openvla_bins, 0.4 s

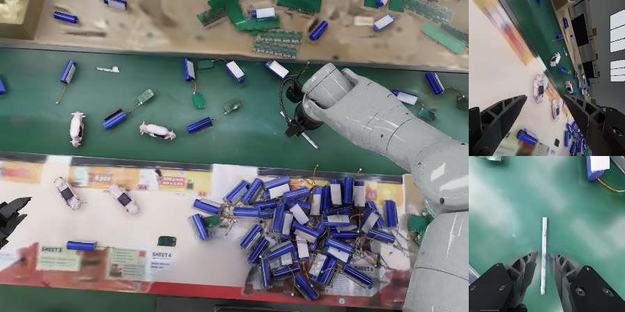R 171 -74 1104, -11 20 97, 75 -62 22, 25. L -463 120 943, 39 -48 79, 51 -60 -62, 63. Camera 1037, 0 -32 -95

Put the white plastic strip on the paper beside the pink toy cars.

127 131 134 128 128 128 67 128 128 128 128 128 128 208
